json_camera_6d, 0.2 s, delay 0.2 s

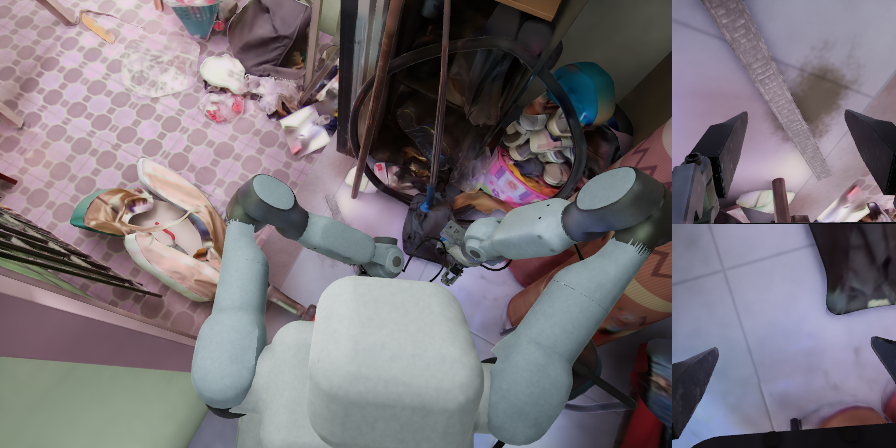R 342 134 1263, 0 34 94, 63 -73 27, 101. L 60 109 1345, -19 6 98, -98 -11 -19, 64. Camera 1427, 1 -35 -94
{"right": {"position": [0.342, 0.134, 1.263], "rotation": [-0.779, -0.590, 0.213, 0.627, -0.731, 0.268], "gripper": 0.101}, "left": {"position": [0.060, 0.109, 1.345], "rotation": [-0.094, 0.993, -0.078, -0.977, -0.107, -0.186], "gripper": 0.064}}

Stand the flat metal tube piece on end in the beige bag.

{"right": {"position": [0.343, 0.134, 1.263], "rotation": [-0.778, -0.592, 0.212, 0.629, -0.730, 0.268], "gripper": 0.101}, "left": {"position": [0.079, 0.130, 1.367], "rotation": [0.160, 0.987, 0.024, -0.973, 0.162, -0.164], "gripper": 0.064}}
